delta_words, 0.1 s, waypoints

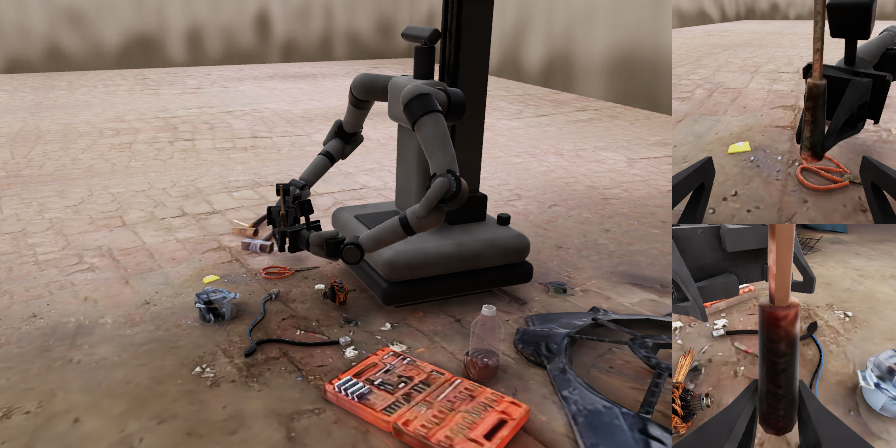R -155 680 1807, 6 20 -98, -100 -1 -6, 23. L -134 651 1729, -58 5 82, 82 0 58, 89. Camera 882, 0 34 94, 100 0 0

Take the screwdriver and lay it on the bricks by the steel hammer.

R right 2 down 24 away 91 tipaway 21 cw 8 tipright 1 close 23 L left 13 down 8 near 26 tipnear 4 ccw 10 tipright 3 open 1
